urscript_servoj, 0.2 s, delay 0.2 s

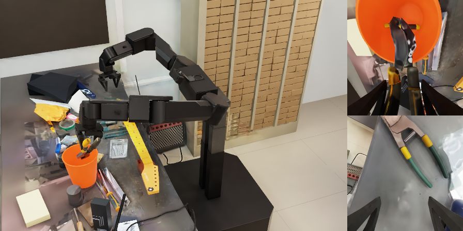R joints -115 73 118 -95 34 81 -53, 462 -456 59, -4 21 -98, 90 43 5, 70. L joints 118 -27 -122 49 97 -66 -80, 688 270 227, 19 19 -96, -97 -10 -21, 51. Torso joints 180. Base. Camera 770 1609 1267, -26 -78 -56, -95 32 0
servoj([-2.0158, 1.2785, 2.0571, -1.6545, 0.5917, 1.4103, -0.9202]) # right
rq_move(77) # right
servoj([2.0664, -0.4687, -2.1281, 0.8634, 1.6979, -1.1594, -1.3955]) # left
rq_move(124) # left
set_torso([0.180])
set_base([0.000, 0.000, 0.0000])

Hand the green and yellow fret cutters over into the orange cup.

rq_move(74) # right
servoj([1.9660, -0.3640, -2.1599, 0.6770, 1.7799, -1.2944, -1.4431]) # left
rq_move(228) # left
set_base([0.000, 0.000, 0.0001])
